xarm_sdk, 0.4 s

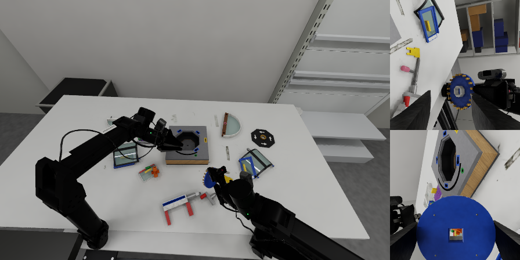R 192 -112 161, 73 49 -47, -34 -33 -88, 80. L 299 20 200, -16 -93 -33, -20 -29 93, 41. Camera -59 -33 739, 64 -1 -77, 2 -100 3
right.set_servo_cartesian([191.7, -112.3, 161.0, -118.1, -4.2, -53.8])
right.set_gripper_position(772)
left.set_servo_cartesian([298.7, 19.8, 200.0, 109.2, -8.2, -12.6])
left.set_gripper_position(395)

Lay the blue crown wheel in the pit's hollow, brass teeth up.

right.set_servo_cartesian([211.5, -112.7, 174.5, -103.6, 5.4, -59.2])
right.set_gripper_position(375)
left.set_servo_cartesian([277.6, -19.2, 181.2, 104.8, 7.9, -14.5])
left.set_gripper_position(383)
